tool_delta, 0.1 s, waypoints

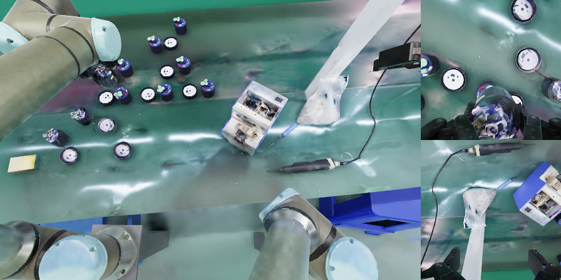R 360 336 287, 0 87 49, -100 1 -1, 88. L -356 589 464, 0 100 0, -87 0 -49, 56. Camera 764, -1 93 37, 100 1 0

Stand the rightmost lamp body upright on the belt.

L403469500500500500460
